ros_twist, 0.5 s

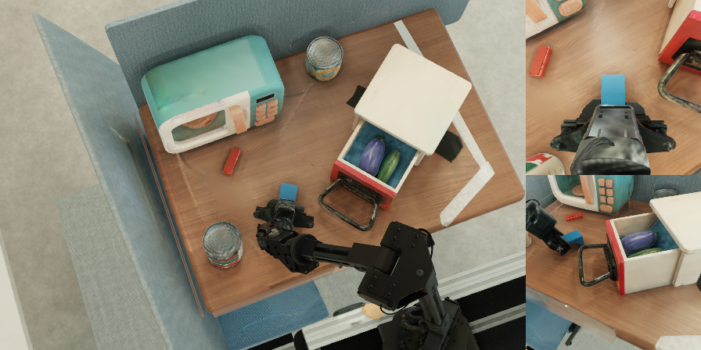R 273 152 23, 50 -25 -83, -46 -89 -1, 30. Camera -16 285 1266, 28 -9 -96, -30 -95 0

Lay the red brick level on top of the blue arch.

twist: {linear: {x: -0.001, y: -0.004, z: 0.061}, angular: {x: -0.01, y: 0.01, z: -0.02}}
gripper: {position: 0.042}
